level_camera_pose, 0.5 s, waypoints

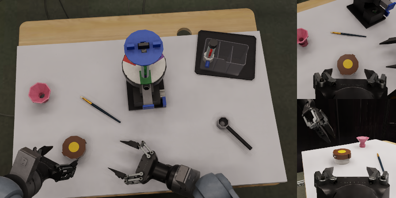R -93 1104 203, -89 27 37, 39 2 92, 81. L -231 1059 197, 25 84 48, 89 0 -46, 80. Camera 1147, 0 95 32, 100 0 0
R477776301411527537539502592081 L442765299525584548589500454080

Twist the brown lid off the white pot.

R459782303406522527528500596080 L442766300525584548589500454080
